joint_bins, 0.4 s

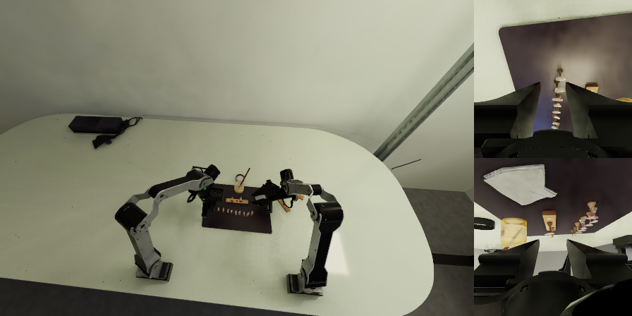R joints 9 116 59 -18 -57 -70, 330 -89 63, 0 85 -53, -100 2 3, 38. L joints -29 103 64 -45 13 61, 268 94 67, -2 -25 -97, 100 -3 -1, 31. Camera -104 -19 905, 63 3 -78, 8 -100 3

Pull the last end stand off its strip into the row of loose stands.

115 102 153 58 125 105 111 144 108 154 79 130 144 94
